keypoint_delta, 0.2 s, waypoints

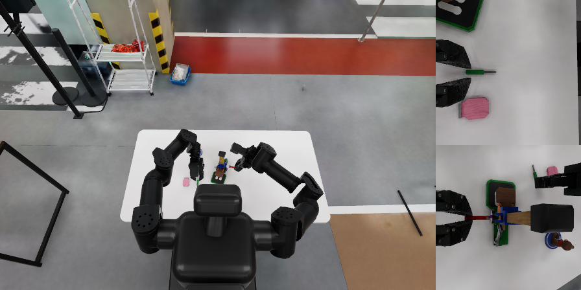R 118 1294 674, -39 91 14, 29 -2 96, 8. L -115 1365 628, -1 97 -25, -100 0 2, 18. Camera 1384, 1 84 54, 100 -1 0

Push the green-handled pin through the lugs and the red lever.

R500500500502500507498500493 L501506499497499499506499499
